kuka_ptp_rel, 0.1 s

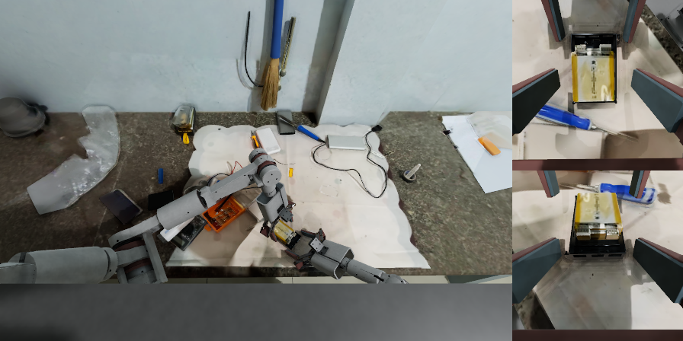R joints 69 -93 -86 -101 47 55 -73, 363 -125 15, 51 57 -64, 75 -66 1, 78. L joints -110 -106 152 -79 -29 94 63, 393 -86 39, -23 -25 -94, -76 65 1, 78. Torso joints 610. Base. Head 0 56. Camera 116 1 806, 55 0 -83, 0 -100 0

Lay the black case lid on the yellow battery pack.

R: GRIP(78.2)
L: PTP_REL {A1 -0.17, A2 -0.05, A3 -0.03, A4 -0.79, A5 -0.16, A6 0.79, A7 -0.45}
L: GRIP(78.2)
